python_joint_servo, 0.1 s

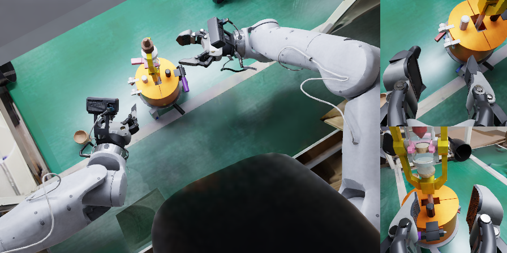R joints 17 -64 -68 -64 -8 -37 -67, 539 -92 283, 26 96 0, 96 -26 0, 62. L joints -20 -38 39 -129 -18 44 13, 450 110 266, 79 -36 -50, -41 -91 0, 51. Camera 192 19 1037, 18 -7 -98, -37 -93 0
right.servo_j([0.293, -1.123, -1.188, -1.117, -0.142, -0.644, -1.177])
right.gripper.move(0.062)
left.servo_j([-0.356, -0.657, 0.689, -2.253, -0.311, 0.770, 0.222])
left.gripper.move(0.051)

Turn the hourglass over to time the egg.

right.servo_j([0.299, -1.103, -1.191, -1.123, -0.160, -0.651, -1.188])
left.gripper.move(0.050)
